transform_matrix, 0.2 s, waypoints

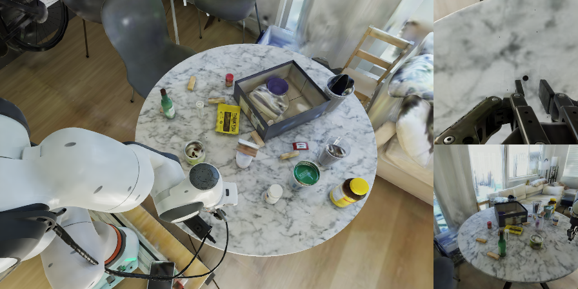R 296 -161 44, 1 -1 -100, 6 100 -1, 25. Camera 161 -306 933, 35 29 -89, 64 -77 0
matrix: -0.998 0.062 0.007 0.296 0.062 0.998 -0.009 -0.161 -0.007 -0.009 -1.000 0.044; gripper: 0.025

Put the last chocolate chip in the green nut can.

matrix: -0.998 0.070 -0.005 0.295 0.070 0.998 -0.003 -0.162 0.005 -0.003 -1.000 0.017
